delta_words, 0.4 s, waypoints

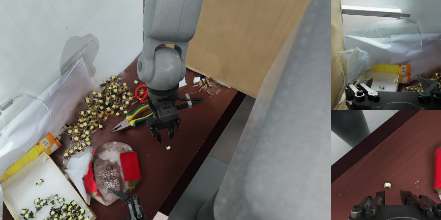R -1 782 297, 4 99 -16, -96 -1 -28, 29. L -149 624 81, -77 31 56, 59 2 81, 89. Camera 842, 0 89 45, 100 0 0

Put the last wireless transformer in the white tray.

R right 7 down 6 away 1 tipaway 0 close 1 L right 0
